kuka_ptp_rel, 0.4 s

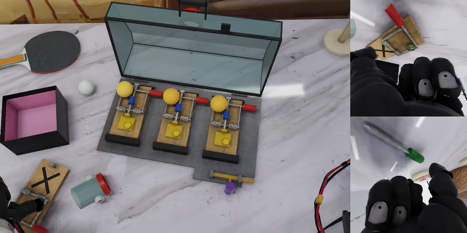R joints -88 -80 101 -80 -58 41 -2, 481 -485 55, 54 -3 -84, 2 100 -2, 47, tips -65 -102 192, -53 -161 205, -50 -116 104, -25 -109 113, -14 -107 107. L joints 129 -69 -87 -126 72 54 -24, 296 338 72, 40 -14 -91, 34 94 1, 72, tips -44 95 214, -29 179 219, -23 116 122, -2 109 119, 11 106 111. Camera 158 -5 698, 47 4 -88, 2 -100 -4

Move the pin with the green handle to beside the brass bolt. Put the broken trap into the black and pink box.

R: PTP_REL {A1 2.72, A2 -1.80, A3 1.03, A4 7.43, A5 1.18, A6 -2.53, A7 -5.10}
R: GRIP(45.8)
L: PTP_REL {A1 -2.05, A2 -7.29, A3 -1.91, A4 6.33, A5 2.44, A6 -7.19, A7 3.03}
L: GRIP(74.2)
